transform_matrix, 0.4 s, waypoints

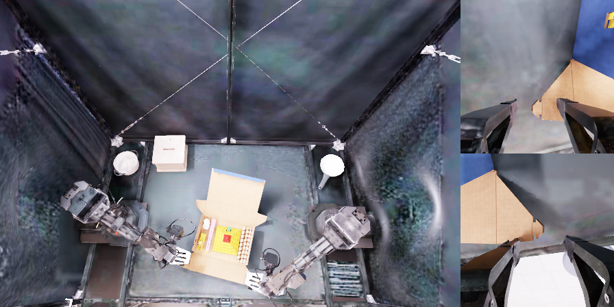R -251 -125 58, 1 14 -99, -27 -95 -13, 47. L -153 210 52, -1 -11 -99, -16 -98 11, 47. Camera -224 7 1250, 43 -1 -90, 1 -100 2
right matrix: 0.964 -0.267 0.009 -0.251 -0.265 -0.955 0.136 -0.125 -0.027 -0.133 -0.991 0.058; gripper: 0.047
left matrix: 0.987 -0.160 -0.014 -0.153 -0.160 -0.981 -0.106 0.210 0.003 0.107 -0.994 0.052; gripper: 0.047

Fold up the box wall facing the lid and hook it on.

right matrix: 0.957 -0.288 0.029 -0.236 -0.290 -0.951 0.111 -0.124 -0.005 -0.115 -0.993 0.053
left matrix: 0.988 -0.155 -0.014 -0.153 -0.156 -0.982 -0.109 0.210 0.003 0.110 -0.994 0.052
